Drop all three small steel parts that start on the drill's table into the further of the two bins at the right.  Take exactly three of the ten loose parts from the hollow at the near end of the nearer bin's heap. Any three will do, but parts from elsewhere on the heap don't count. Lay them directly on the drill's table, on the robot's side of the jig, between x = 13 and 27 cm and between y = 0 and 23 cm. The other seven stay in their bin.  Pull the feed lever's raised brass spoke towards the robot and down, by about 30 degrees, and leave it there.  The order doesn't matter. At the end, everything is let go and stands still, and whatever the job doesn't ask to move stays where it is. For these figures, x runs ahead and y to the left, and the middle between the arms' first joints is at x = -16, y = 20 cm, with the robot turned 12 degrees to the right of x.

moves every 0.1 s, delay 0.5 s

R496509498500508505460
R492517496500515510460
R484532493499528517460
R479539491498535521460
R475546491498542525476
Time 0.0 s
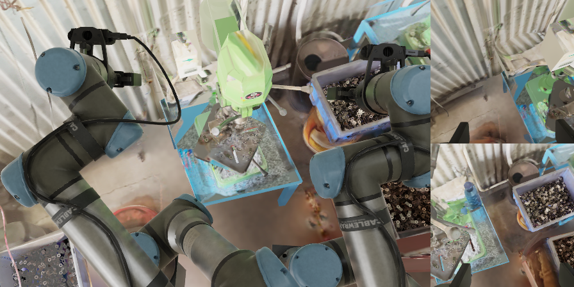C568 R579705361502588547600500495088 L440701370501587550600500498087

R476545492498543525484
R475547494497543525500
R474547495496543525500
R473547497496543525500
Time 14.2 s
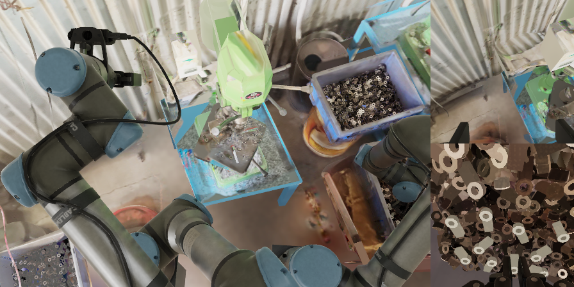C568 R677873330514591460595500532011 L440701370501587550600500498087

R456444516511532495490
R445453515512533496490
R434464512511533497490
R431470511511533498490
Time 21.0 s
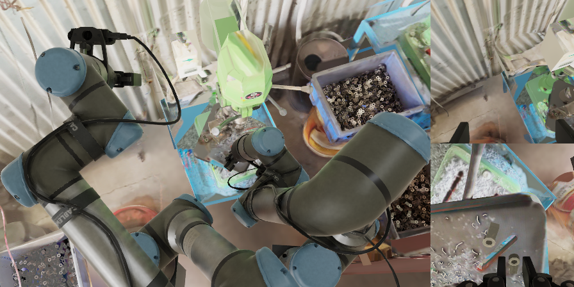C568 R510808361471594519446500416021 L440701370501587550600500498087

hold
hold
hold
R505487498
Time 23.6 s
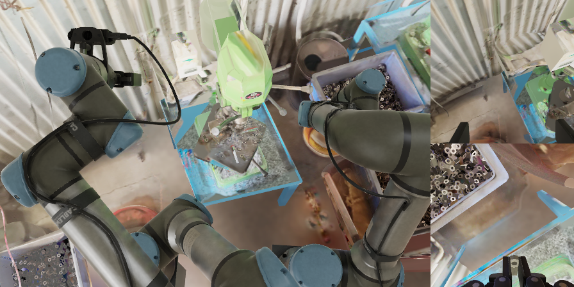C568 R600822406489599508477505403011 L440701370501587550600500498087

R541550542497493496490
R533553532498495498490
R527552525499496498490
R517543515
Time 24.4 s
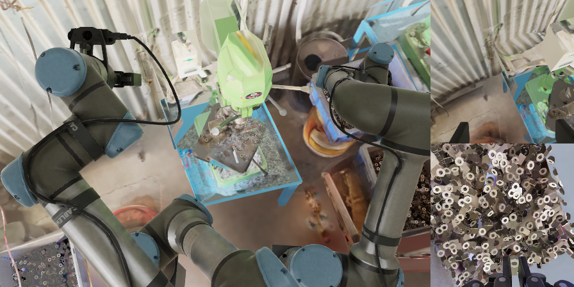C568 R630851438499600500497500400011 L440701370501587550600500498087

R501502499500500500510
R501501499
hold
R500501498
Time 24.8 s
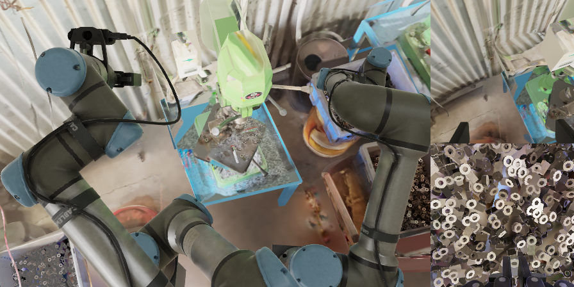C568 R633859441500600500498500400020 L440701370501587550600500498087

hold
hold
hold
hold
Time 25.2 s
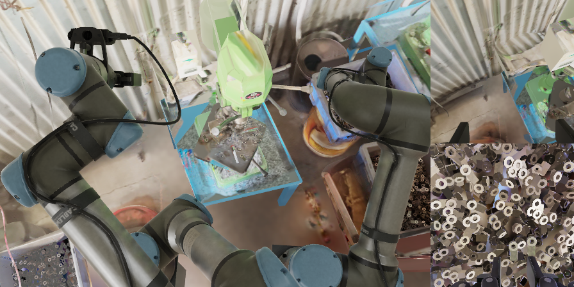C568 R634859441500600500498500400030 L440701370501587550600500498087

hold
hold
hold
hold
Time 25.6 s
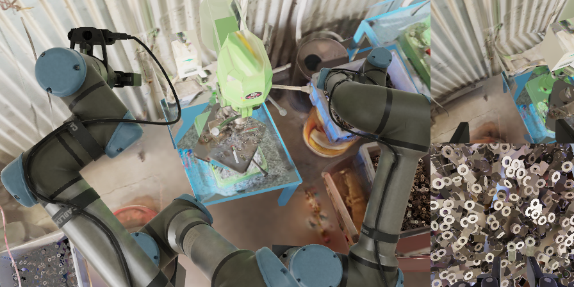C568 R633860441500600500498500400030 L440701370501587550600500498087

R502489493499496500500
R504478486498492500500
R510461471497485500490
R514452463496481501490
R520451451495476501490
R522456447494474502500
R526468439493471503500
R529474438493469504500
R531486435493468505500
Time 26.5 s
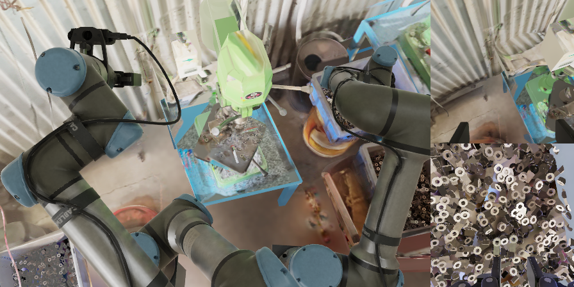C568 R636849432499600496514496401021 L440701370501587550600500498087

R532492435494469505500
R531502433494471506500
R530507433494472506500
R527515433494474506500
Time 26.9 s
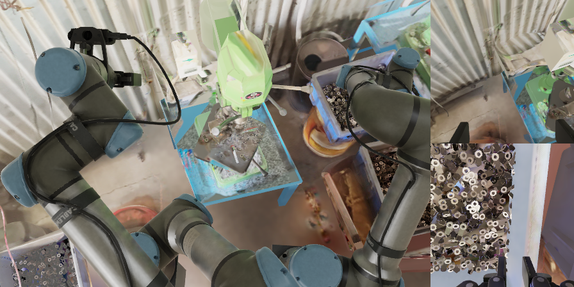C568 R645836411498599488548490413020 L440701370501587550600500498087

R525519434495475506500
R522525436496479505500
R520529437496481505500
R517536438496484505500
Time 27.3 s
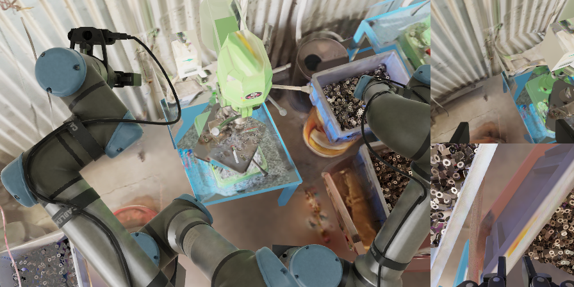C568 R656835387497598479577489438020 L440701370501587550600500498087

R515539439496485505500
R513543440497487504500
R512544441497487504500
R511540446497489504500
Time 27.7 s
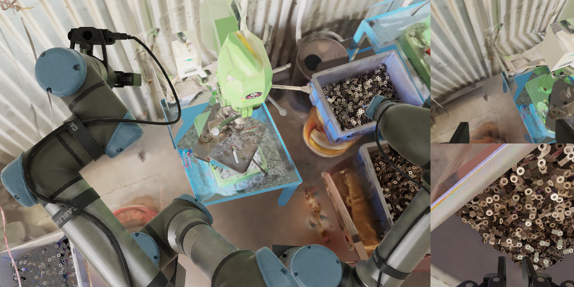C568 R665843363498596473592492463020 L440701370501587550600500498087

R509535452497490504500
R507526464498493503500
R505521472499494502500
R503511486
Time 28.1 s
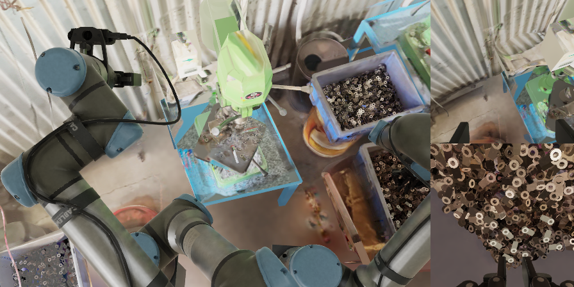C568 R670858341498595469598496480020 L440701370501587550600500498087

R501505493
hold
hold
R499509498496496500500
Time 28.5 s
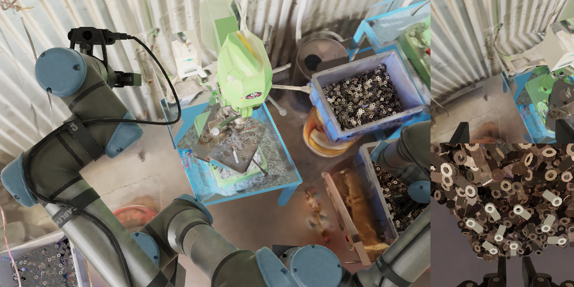C568 R673869327497594466600500490020 L440701370501587550600500498087

R499517495492491500500
R499523493492490500500
R499521493495493501500
R500517494498498500500
R500514495
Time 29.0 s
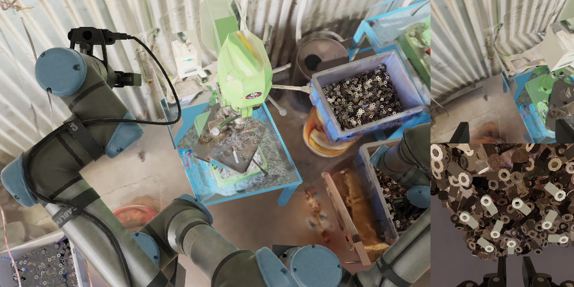C568 R673870325498594465600500492020 L440701370501587550600500498087

R500510496
R500509497
R501504499500500500481
R501502500500500500481
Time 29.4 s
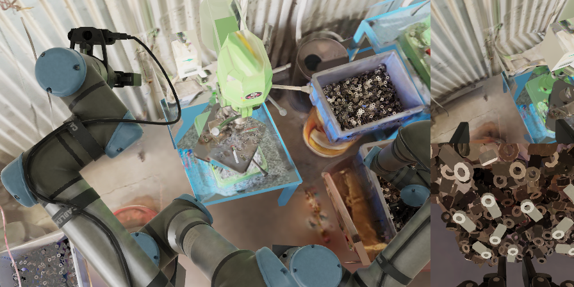C568 R673878322501591458600500502020 L440701370501587550600500498087

R500500500500500500481
R500500500500500500489
R500500500500500500489
R500500500500500500489
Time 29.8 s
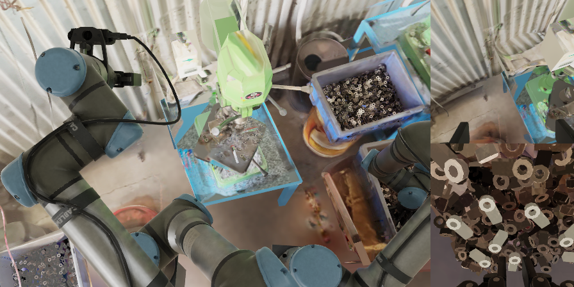C568 R673881321501591458600500501020 L440701370501587550600500498087

hold
R500487506
R500473512
R499450519502504499490
R497437522503509497490
R495426522505516495490
R494425521506519494490
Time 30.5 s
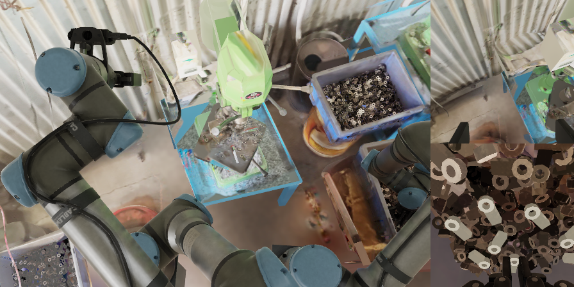C568 R673881321501590457600500501011 L440701370501587550600500498087

R481429519508524494490
R469433519509527494490
R450445517509530494490
R442453516508531495490
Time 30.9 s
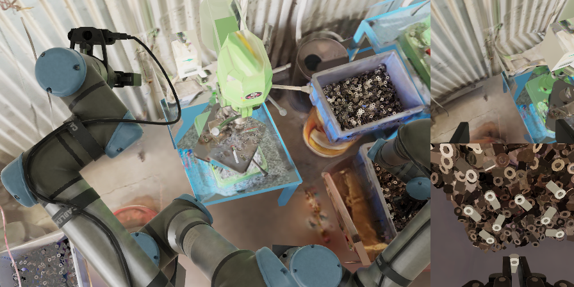C568 R672860328500592460600497492011 L440701370501587550600500498087

R431464514508531496490
R429469514508531496490
R426475512507530497490
R426477512507531498490
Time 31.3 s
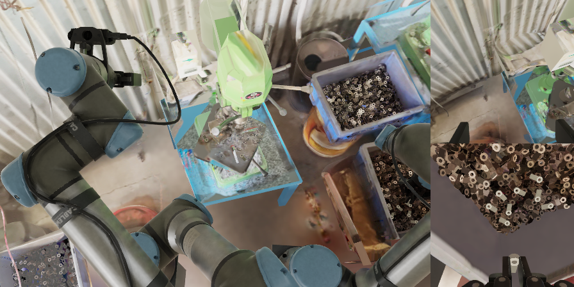C568 R662835335496596471591492459011 L440701370501587550600500498087

R426478512506531500490
R425478511506531501490
R426478511506530502490
R425478511506530502490
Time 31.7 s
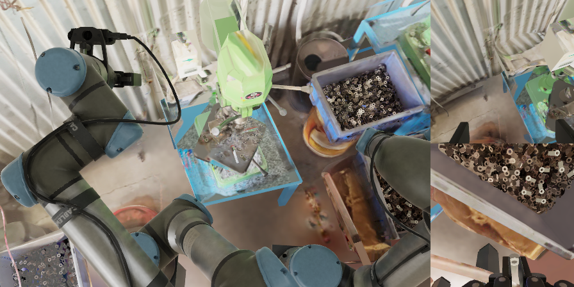C568 R637824339491598483568493427011 L440701370501587550600500498087

R426478511505530503490
R425478511504531504490
R425478511504530505490
R425479511504530506490
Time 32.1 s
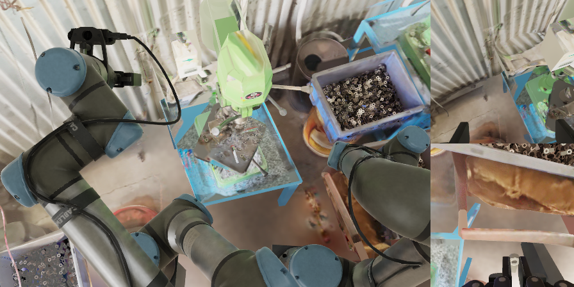C568 R610816343486599495534500406011 L440701370501587550600500498087

R425479510504530507490
R425479510503530508490
R424481510503529508490
R424484510503527509490
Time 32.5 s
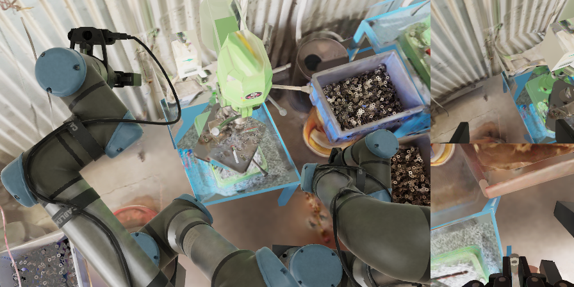C568 R583808348483598507496506400011 L440701370501587550600500498087

R424489508502526509490
R423492507502525510490
R429497506501521509490
R435500505501518508490
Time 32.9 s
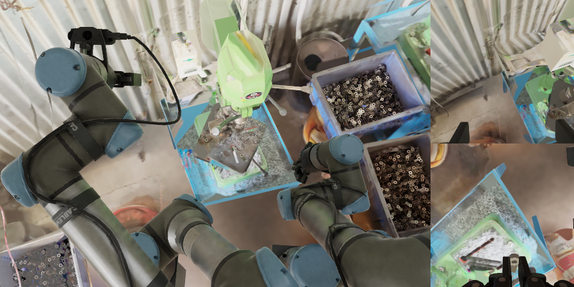C568 R555800352478596518458508409011 L440701370501587550600500498087

R451502503500512505490
R461502502501510504490
R481501501500504502490
R492501500
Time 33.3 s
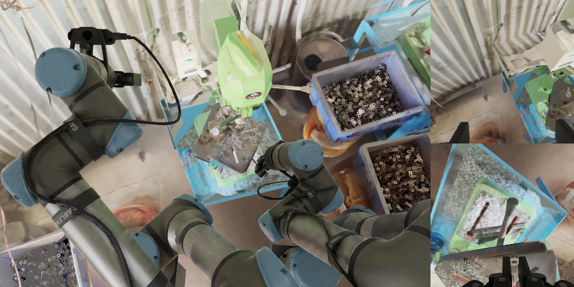C568 R528797355475592529431504427011 L440701370501587550600500498087

R500500500
hold
hold
R498507502
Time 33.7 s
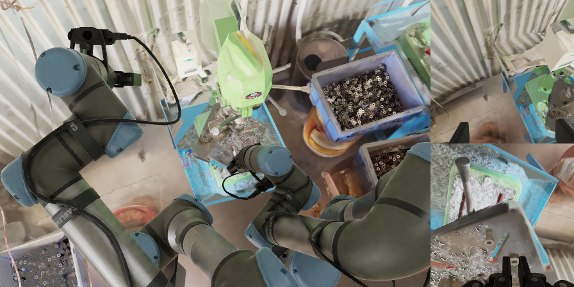C568 R513798356474591533422500437012 L440701370501587550600500498087

R496514505
R495519506
R495517506
R496514505
R496512504
